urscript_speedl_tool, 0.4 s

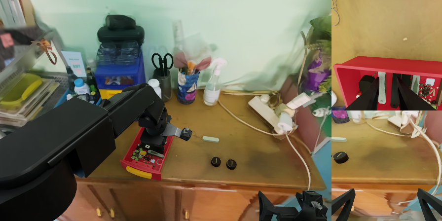R 306 536 191, 4 39 92, 100 0 -4, 99. L -21 524 364, 12 98 13, -32 16 -93, 27. Camera 550, 0 72 69, 100 1 0

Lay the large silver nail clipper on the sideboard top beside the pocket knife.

speedl(in_tool([0.000, 0.000, 0.000, 0.00, 0.00, 0.00]), a=5) # right
rq_move(2) # right
speedl(in_tool([0.014, -0.015, 0.013, 0.07, 0.08, 0.02]), a=5) # left
rq_move(186) # left
